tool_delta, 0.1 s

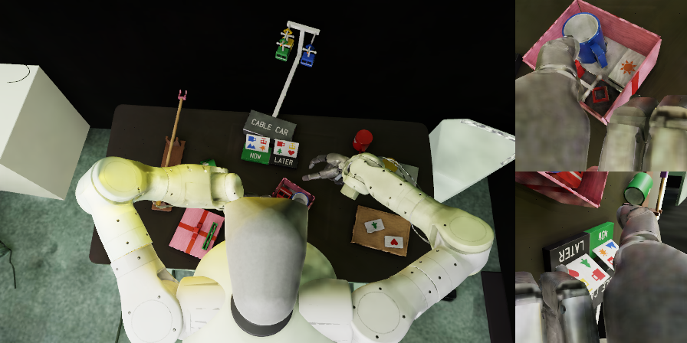R 160 1200 427, -79 58 -18, -33 -66 -67, 74, tips -41 -54 204, -40 -139 204, -16 -76 100, 4 -80 92, 22 -87 79. L 24 1180 295, 94 34 2, -27 77 -57, 74, tips -45 64 199, -44 152 197, -12 79 98, 5 80 91, 25 86 80. Camera 1310, -1 94 34, 100 1 0

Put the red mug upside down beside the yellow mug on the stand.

R486463475514502489503t500500500i500501500m500500500 L500500500500500500502t500500500i500500500
